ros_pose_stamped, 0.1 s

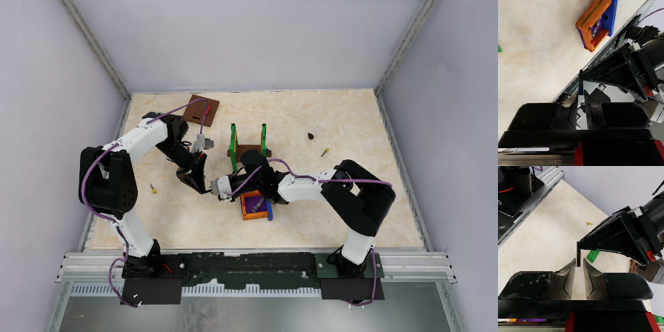R 220 120 112, -8 95 -29, 86 22 47, 15. L 221 153 125, -35 -61 -71, -20 -69 70, 11. Camera -108 -19 862, 48 3 -88, 0 -100 -3
right_pose: {position: {x: 0.2195, y: 0.1203, z: 0.1118}, orientation: {x: -0.375, y: -0.710, z: -0.501, w: 0.324}}
right_gripper: {position: 0.0153}
left_pose: {position: {x: 0.2210, y: 0.1532, z: 0.1252}, orientation: {x: 0.909, y: -0.163, z: -0.131, w: 0.360}}
left_gripper: {position: 0.0113}

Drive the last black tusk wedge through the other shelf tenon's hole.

right_pose: {position: {x: 0.2190, y: 0.1202, z: 0.1108}, orientation: {x: -0.376, y: -0.710, z: -0.501, w: 0.323}}
right_gripper: {position: 0.0000}
left_gripper: {position: 0.0000}
